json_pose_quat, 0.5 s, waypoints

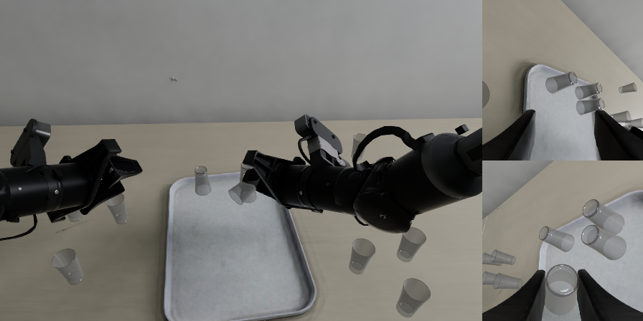R 400 -42 104, 63 61 -48, 11 -68 -72, 25. L 379 164 134, 72 -48 -50, 4 -69 73, 45. Camera 6 -21 462, 78 1 -63, 0 -100 -2
{"right": {"position": [0.400, -0.042, 0.104], "rotation": [0.390, -0.856, 0.086, -0.328], "gripper": 0.025}, "left": {"position": [0.379, 0.164, 0.134], "rotation": [0.356, 0.848, 0.175, 0.352], "gripper": 0.045}}

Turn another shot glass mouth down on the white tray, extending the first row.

{"right": {"position": [0.412, -0.037, 0.083], "rotation": [0.248, -0.883, -0.079, -0.390], "gripper": 0.021}, "left": {"position": [0.393, 0.201, 0.113], "rotation": [0.191, 0.892, 0.049, 0.407]}}
